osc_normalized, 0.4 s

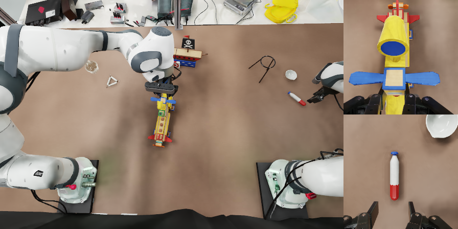R 392 -724 86, 0 0 -100, 69 -72 0, 52. L 361 75 164, -27 5 -96, 15 99 1, 32. Camera 10 0 946, 31 4 -95, 1 -100 -4

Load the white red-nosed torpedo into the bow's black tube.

[0.000, 0.000, 0.000, 0.000, 0.000, 0.000, -0.19, 0.002, -0.003, 0.001, 0.000, 0.000, 0.000, 0.99]
